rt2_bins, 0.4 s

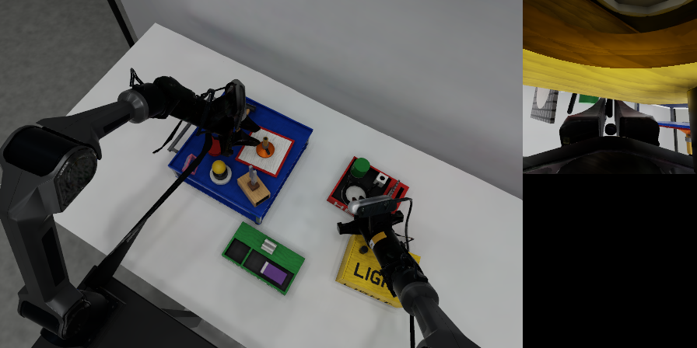R 507 -70 70, 65 53 -55, -67 74 -7, 9. L 488 213 167, 39 -66 -64, 86 51 0, 29. Camera 167 1 835, 34 20 -92, 52 -86 0

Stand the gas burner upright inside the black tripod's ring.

0 120 122 133 127 128 128 200 134 114 117 128 128 127 178
